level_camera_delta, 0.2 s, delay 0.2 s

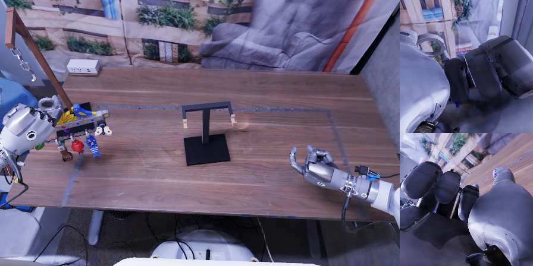R 327 697 434, -15 2 99, 99 5 15, 38, tips -52 -140 241, -48 -186 240, -19 -135 143, 4 -133 146, 21 -137 140. L -430 540 482, -34 -1 94, 78 -56 28, 43, tips -84 140 217, -85 197 218, -35 141 113, -14 141 110, 7 145 107. Camera 881, 0 81 58, 100 0 0

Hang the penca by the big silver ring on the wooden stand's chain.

R500500500500500500502t500500500i500501500m500500500r500500500 L470501530499499500457t500500500i500500500r500500500l500500500
